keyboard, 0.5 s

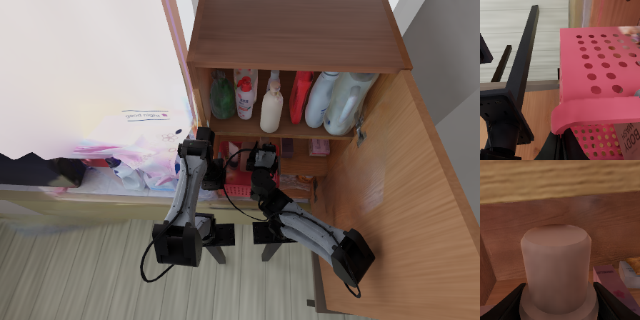R 71 769 454, 11 2 99, 99 7 -11, 44. L -71 825 338, 30 95 0, 6 -2 100, 3. Camera 972, -1 89 46, 100 1 0

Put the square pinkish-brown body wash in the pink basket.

R> a1 f4 x10 L> x3
